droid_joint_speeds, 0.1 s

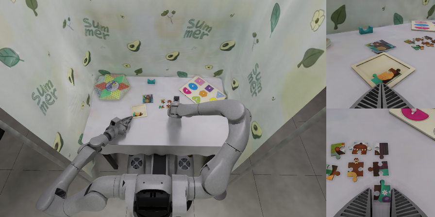R joints 41 -32 -138 -120 163 6 -51, 572 -107 21, 50 -3 -86, -7 -100 0, 32. L joints 123 61 -20 -133 -59 25 -2, 520 202 19, 78 -46 -42, -50 -86 0, 0. Camera -153 -44 1177, 55 2 -84, 2 -100 -1

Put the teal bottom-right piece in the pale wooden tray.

[0.00, 0.00, 0.00, 0.00, 0.00, 0.00, 0.00, 0.72, 0.00, 0.00, 0.00, 0.00, 0.00, 0.00, 0.00, 1.00]
